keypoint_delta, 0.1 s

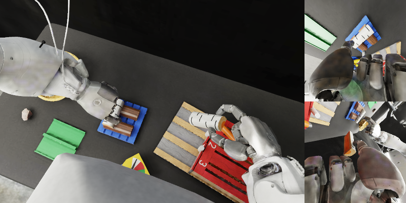R 163 624 181, -62 67 40, -53 1 -85, 34, tips -45 -76 195, -44 -121 195, -21 -78 98, -2 -81 93, 17 -87 81. L -137 742 252, 9 97 23, 94 0 -35, 46, tips -49 72 198, -47 126 196, -19 78 100, 0 81 94, 19 84 83. Camera 842, 0 93 36, 100 0 0

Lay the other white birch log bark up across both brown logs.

R500500500492500487508500513t500501500i500501500 L507498502509498498499502497t500500500
